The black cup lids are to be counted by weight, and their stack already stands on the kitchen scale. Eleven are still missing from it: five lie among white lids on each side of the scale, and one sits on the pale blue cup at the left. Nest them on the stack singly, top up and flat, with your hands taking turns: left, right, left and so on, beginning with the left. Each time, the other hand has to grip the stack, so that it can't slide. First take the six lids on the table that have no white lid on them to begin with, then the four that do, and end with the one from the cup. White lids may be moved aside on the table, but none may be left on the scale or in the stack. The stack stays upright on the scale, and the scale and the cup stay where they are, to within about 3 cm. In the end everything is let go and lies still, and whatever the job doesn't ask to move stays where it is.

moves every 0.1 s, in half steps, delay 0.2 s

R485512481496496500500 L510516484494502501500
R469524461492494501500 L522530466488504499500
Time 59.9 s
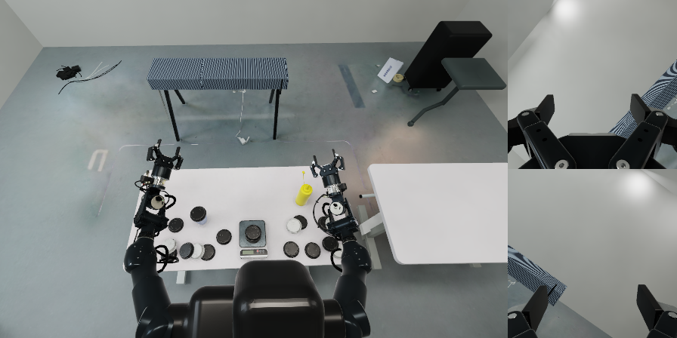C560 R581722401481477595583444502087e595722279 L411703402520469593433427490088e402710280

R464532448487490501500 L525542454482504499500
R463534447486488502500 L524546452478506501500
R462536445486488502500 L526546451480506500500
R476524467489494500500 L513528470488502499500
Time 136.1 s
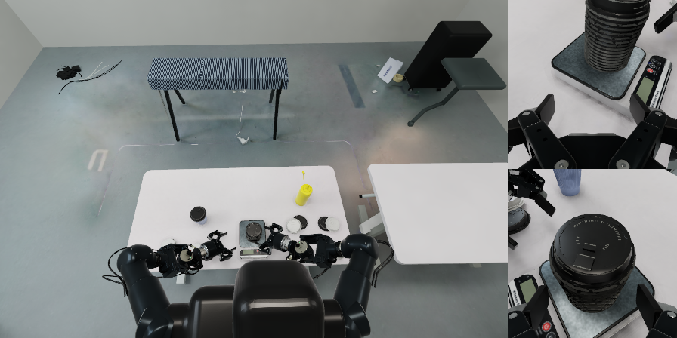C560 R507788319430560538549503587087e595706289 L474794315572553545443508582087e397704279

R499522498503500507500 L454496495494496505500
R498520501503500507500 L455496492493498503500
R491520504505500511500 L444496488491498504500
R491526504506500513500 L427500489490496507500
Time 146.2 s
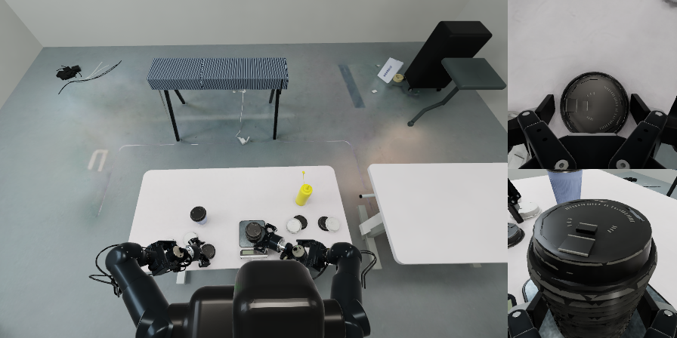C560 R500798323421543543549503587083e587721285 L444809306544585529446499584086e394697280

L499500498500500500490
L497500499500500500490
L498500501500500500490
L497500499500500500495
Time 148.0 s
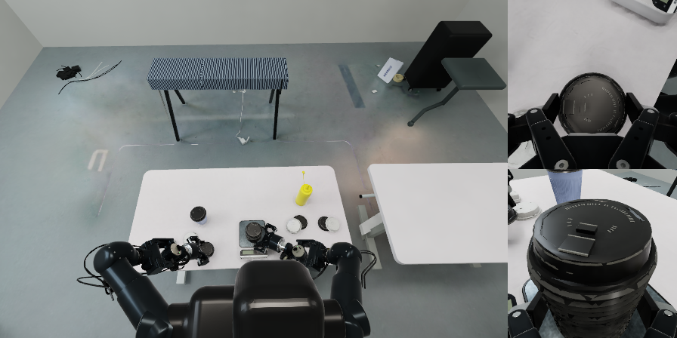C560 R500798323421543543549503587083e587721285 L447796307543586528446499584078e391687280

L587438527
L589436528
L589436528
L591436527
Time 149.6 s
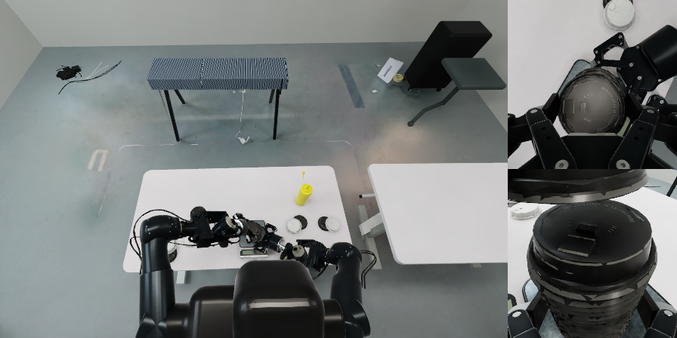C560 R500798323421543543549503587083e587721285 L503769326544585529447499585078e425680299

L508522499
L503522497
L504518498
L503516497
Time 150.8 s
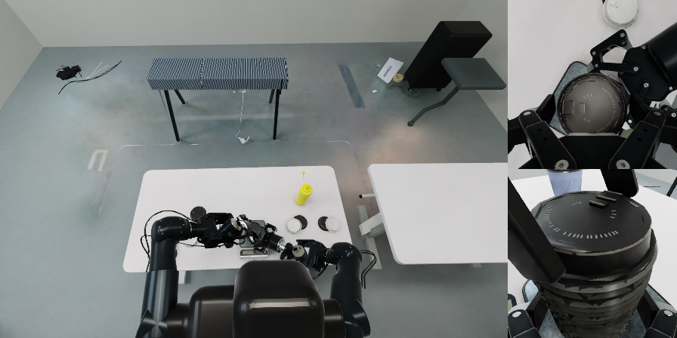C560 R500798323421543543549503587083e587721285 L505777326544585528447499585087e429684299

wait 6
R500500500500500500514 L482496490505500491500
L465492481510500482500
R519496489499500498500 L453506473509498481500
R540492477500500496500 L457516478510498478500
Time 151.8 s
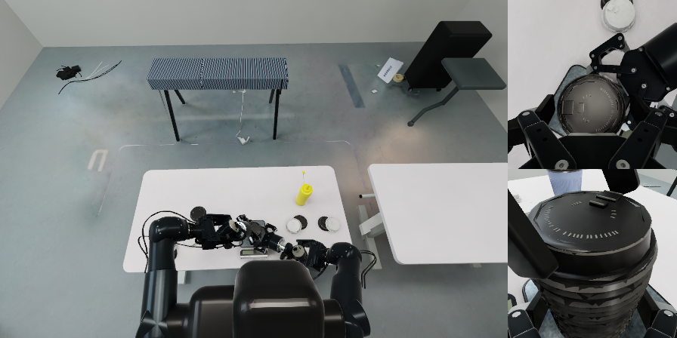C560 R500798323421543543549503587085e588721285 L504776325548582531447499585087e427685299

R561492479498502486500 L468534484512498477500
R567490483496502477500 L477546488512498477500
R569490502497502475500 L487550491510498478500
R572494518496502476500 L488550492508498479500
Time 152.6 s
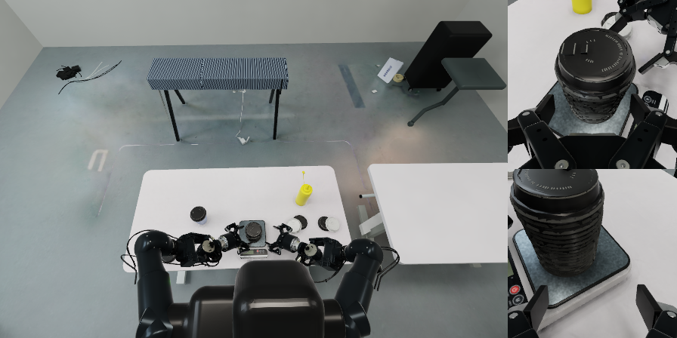C560 R521796321434562542550494586086e600706285 L496787322570556544447500585087e412702291

R566500530498502477500e519470494 L512532501506498484500
R568502529498502477500e517474494 L520522506507500486500
R566500530496504477500 L526514508507500486500
R561506529496504477500 L523510507503500492500e514532483
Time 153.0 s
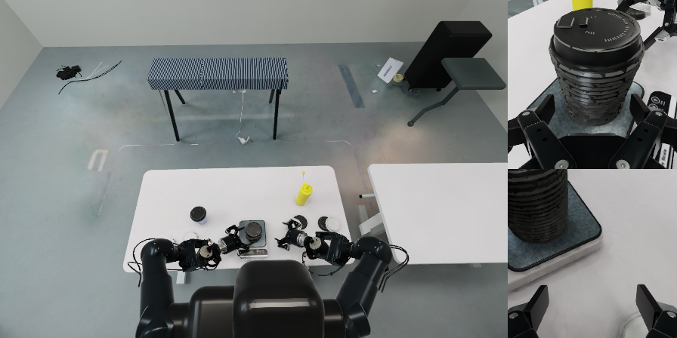C560 R535796326446574541550488586086e603700285 L498793322576544548447500585087e414712286

R554510528497502479500 L520508504
R548510524499502483500 L514504507
R538506520501502487500 L513504505
R522504510499500492500 L510502502
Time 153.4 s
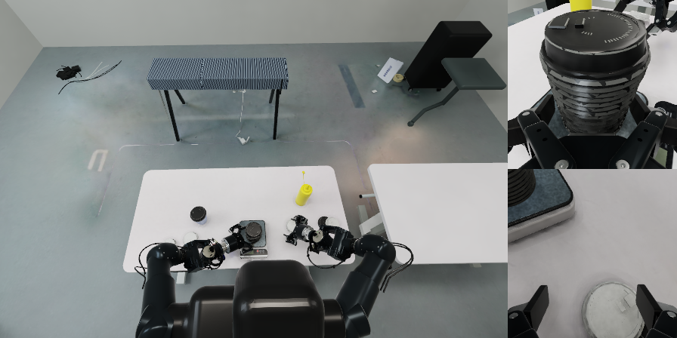C560 R547798331459582540549483585086e604696286 L502794324578539549447501585087e417717284

R512510508499500494500 L504502500500500500495
R511514510 L500502500500500500495
R510516508498500495500 L499502498500500500490
R509514505 L499502498500500500490
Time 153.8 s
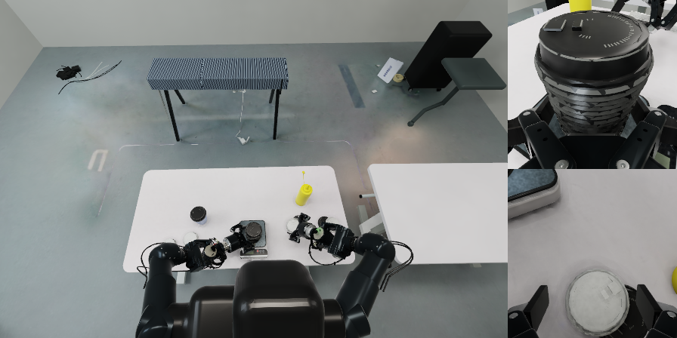C560 R551799334464584540549480585086e603695286 L503795325578539549447501585085e419718284

R507512506500500496500 L499502498500500500495
R509512505 L499502498500500500495
R509512505500500496500 L500502500500500500495
R506510504 L500502500500500500505e496508491
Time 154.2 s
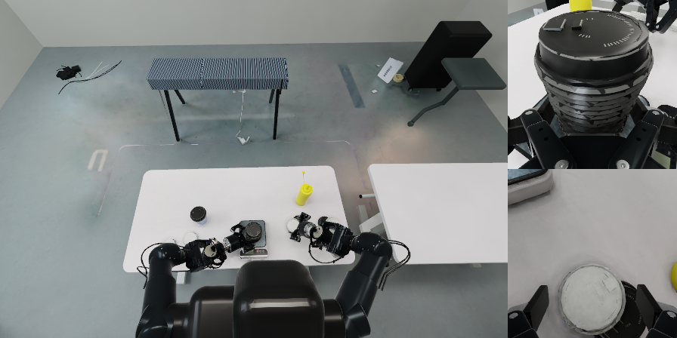C560 R553802335467586540548479585086e601696287 L503795325578538549447501585084e419718284

R501506502 Le494508492
L496504500
L496502500
L496502502
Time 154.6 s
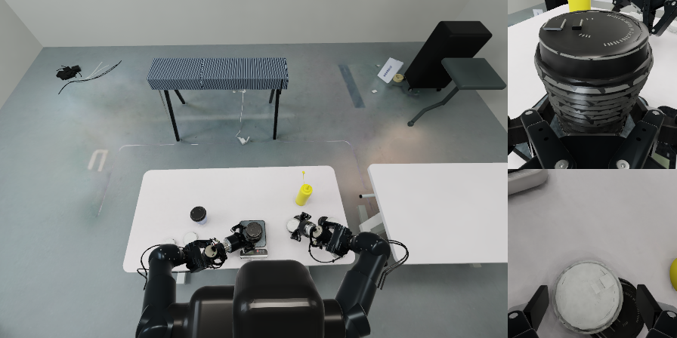C560 R554803336468586540548478585086e601697288 L504795325579538549447501585084e418719283

L496502502
hold
hold
hold
hold
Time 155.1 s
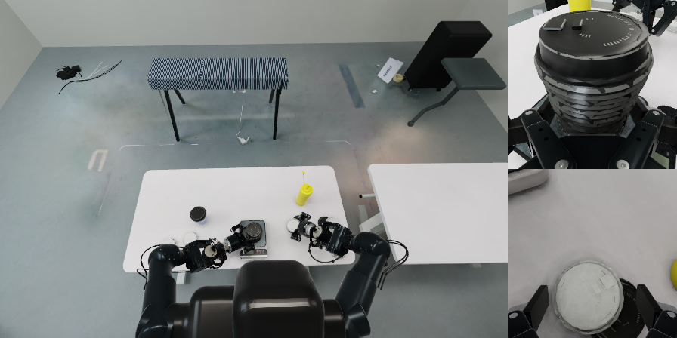C560 R554803336468586540548479585086e600698288 L504795325579538549447501585084e418719283

R501512502
R501526506
R501528506
R500524504
R499512503499500498495
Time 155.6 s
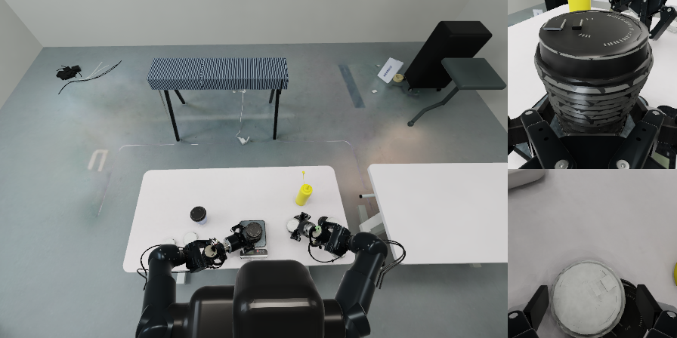C560 R554807337468586540548479585086e599700288 L504795325579538549447501585084e418719283

R500504500499500498495
R501500502500500500490
R501500502500500500490
R500500500500500500490
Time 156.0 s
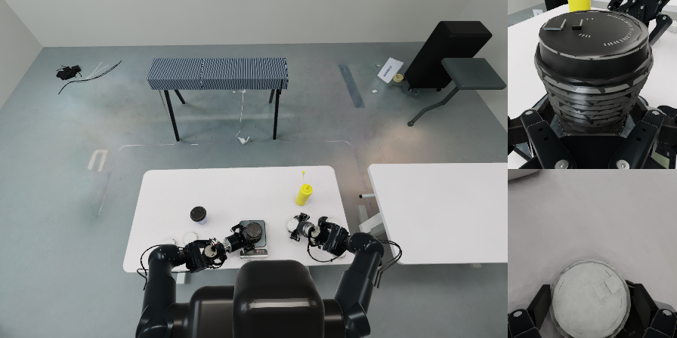C560 R554809337468586539548479585080e598701289 L504795325579538549447501585084e418719283

R500500500500500500490
R500500500500500500495
R500500500500500500495
R495484494497500503495
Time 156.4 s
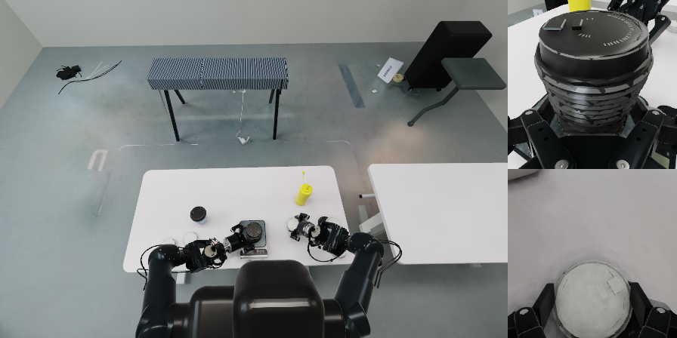C560 R554809337468586539548479585077e598701288 L504795325579538549447501585084e418719283

R489468490495500509505
R476468476491502515500
R464478464489502518500
R472488473493500514500
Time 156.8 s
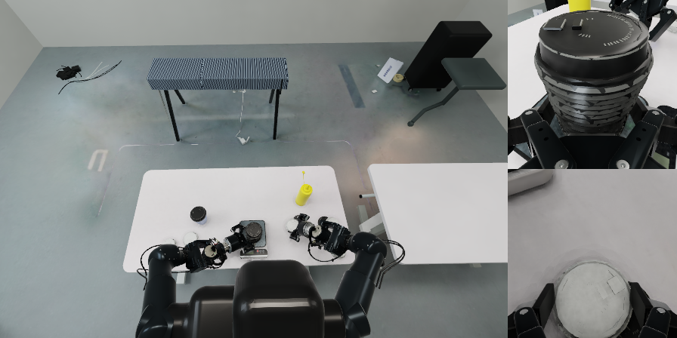C560 R552805335465586537548483586077e599699288 L504795325579538549447501585084e418719283

R480500480494500511500
R479510477492502512500
R479512477494502511500
R484508483495500509500
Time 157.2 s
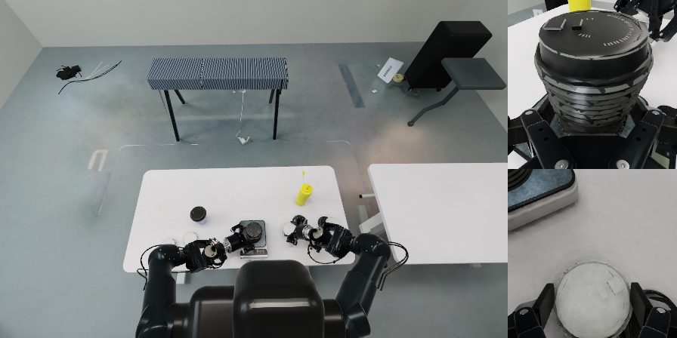C560 R546804329456584531550493587077e601699287 L504795325579538549447501585084e418719283

R490512492496500506500
R493514499
R495514498497500503500
R495514498
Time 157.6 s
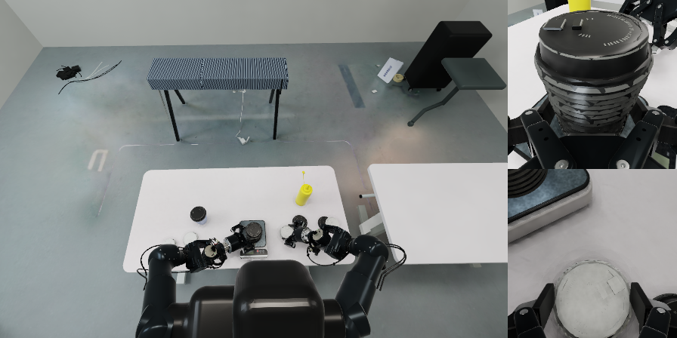C560 R543807326452583529550499587077e601702286 L504795325579538549447501585084e418719283

R497514499500502504500
R495514498
R497512497497500503500
R497506499499500503514
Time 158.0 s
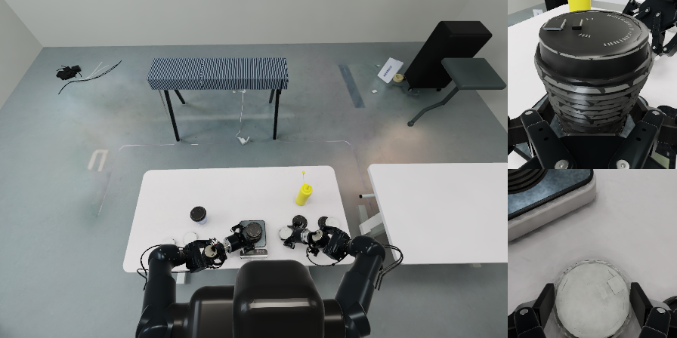C560 R543809325450582528550501586077e600704286 L504795325579538549447501585084e418719283

R501500502501500502511
R499500503500500500508
hold
hold
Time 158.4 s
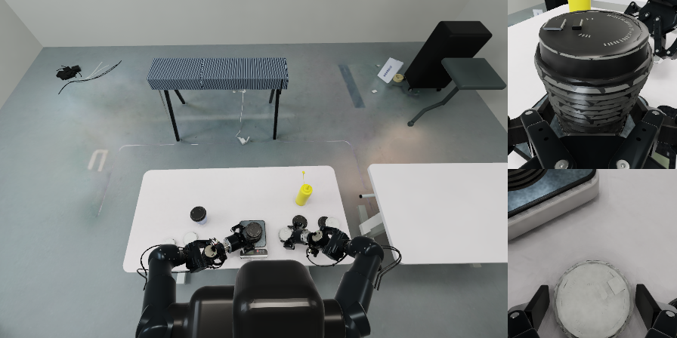C560 R542811325449582527550503587087e599705286 L504795325579538549447501585084e418719283

R502498504
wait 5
R500478500
R500456500499504498500
R517458514498506496500
R533468525498508496500
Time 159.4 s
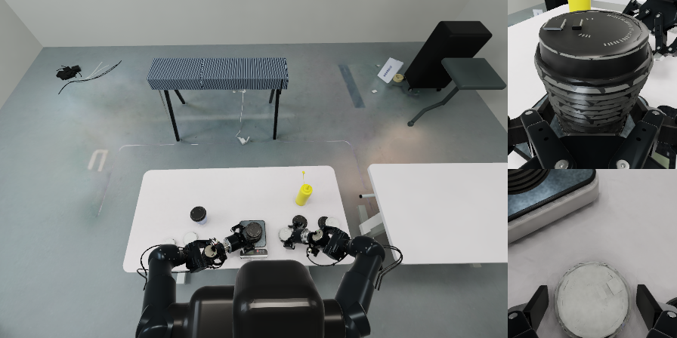C560 R542808325450582527551503586087e600704286 L504795325579538549447501585084e418719283

R551478534498510495500
R557484540495510494500
R558486542497510493500
R553492540498510495500
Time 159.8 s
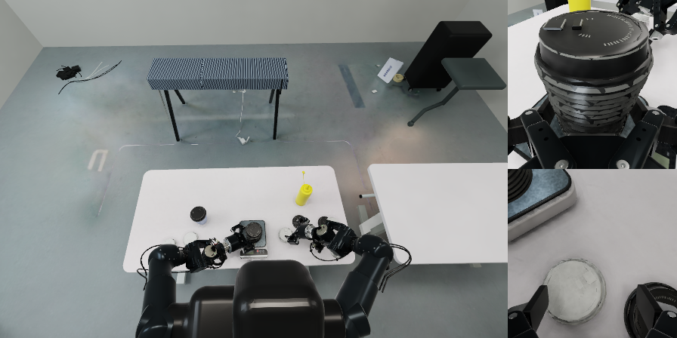C560 R551801331454585528556504583087e603698286 L504795325579538549447501585084e418719283

R548500533498508495500
R542502529498508495500
R530502522498506496500
R517502514
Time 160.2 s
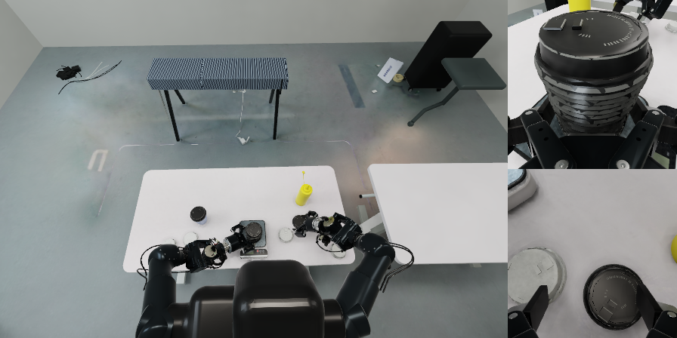C560 R561800338459587529562503579087e603696286 L504795325579538549447501585084e418719283

R509510509499502498500
R503518507
R501518506497502499500
R502516505
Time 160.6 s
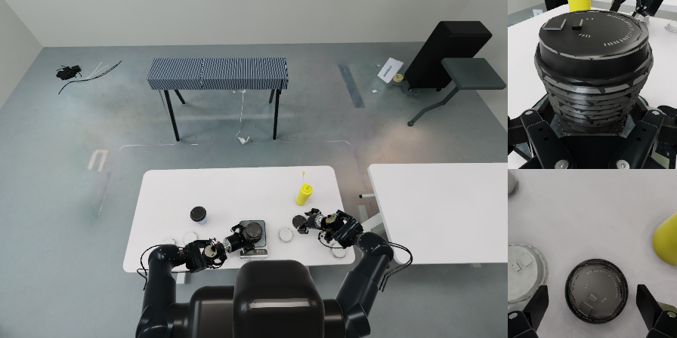C560 R564802341461587530563502577087e602697286 L504795325579538549447501585084e418719283

R502514504
R502516504499500498500
R500516504
R498510501
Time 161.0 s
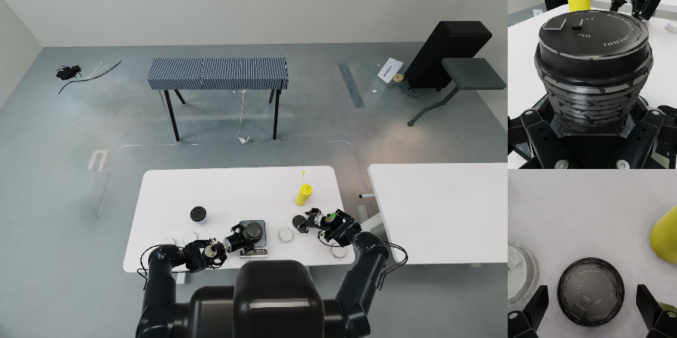C560 R565804343462588530564502577087e600700287 L504795325579538549447501585084e418719283

R499504498
R497502497
hold
hold
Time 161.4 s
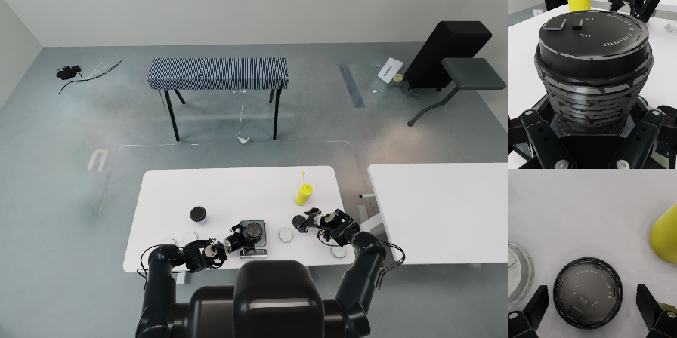C560 R565805343462588529564502577087e599701288 L504795325579538549447501585084e418719283

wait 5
R498514501
R495526504
R495528504
R495522504
R496512502500502500495
R498504501498502501495
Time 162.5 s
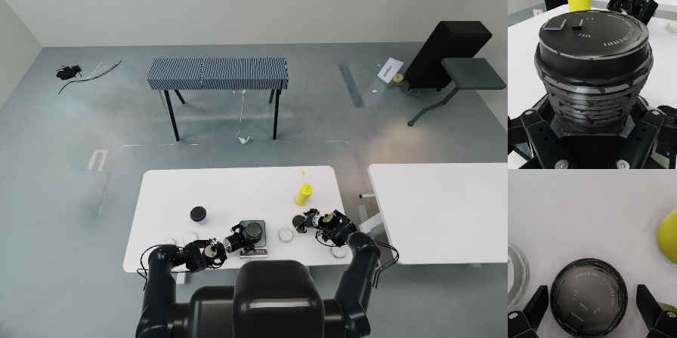C560 R564810344462588529564502577087e597705288 L504795325579538549447501585084e418719283

R501500502500500500490
R501500502500500500490
R500500500500500500490
R500500500500500500490
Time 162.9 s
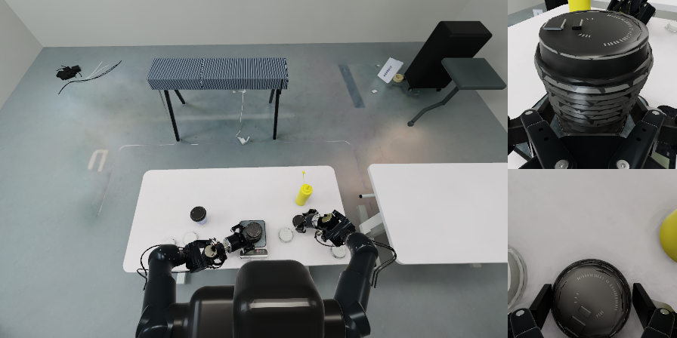C560 R563811344462588529565502576076e596706288 L504795325579538549447501585084e418719283

R500500500500500500495
R500500500500500500495
R502484499500500500495
R502468499500500500505
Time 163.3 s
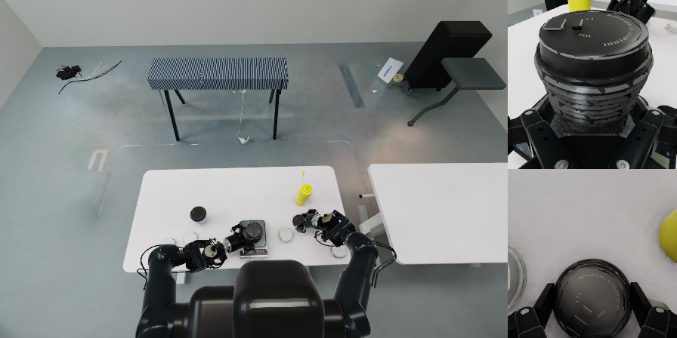C560 R563811344462588529565502576076e597705288 L504795325579538549447501585084e418719283

R504444505
R504432505
R505454506
R504482505
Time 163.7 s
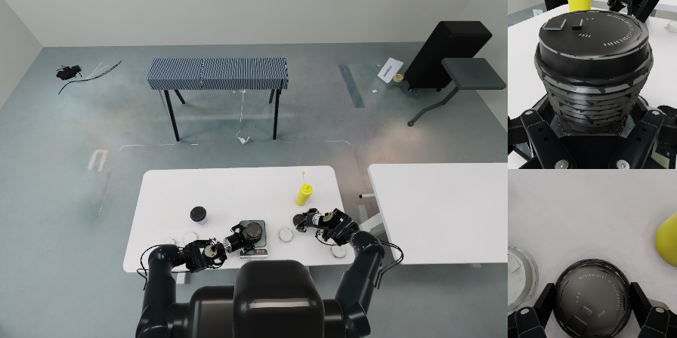C560 R563802343462588528564503576076e599700288 L504795325579538549447501585084e418719283

R503498501
R503498503
R503498503
R503498503
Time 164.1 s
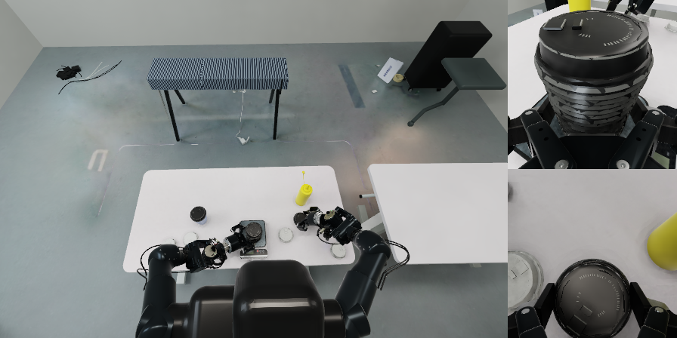C560 R563800344462588529564503576075e601697288 L504795325579538549447501585084e418719283

R503498503
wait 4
R481486493
R461472487500498500500
R432454480500494500500
R419444477500492500500
R409438473501490502500
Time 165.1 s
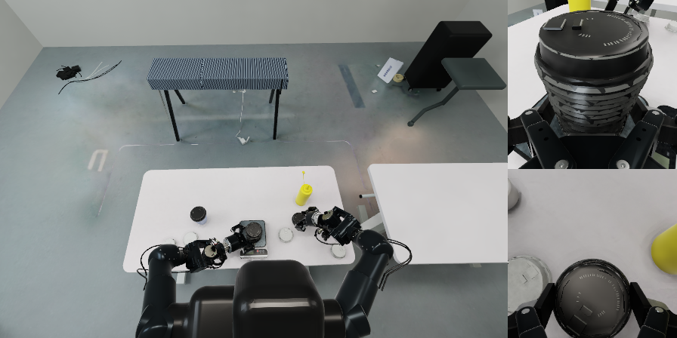C560 R557795341463589529564502577075e601693288 L504795325579538549447501585084e418719283

R410436475501492502500
R407434474501492502500
R407436474501490502500
R404438471501490502500
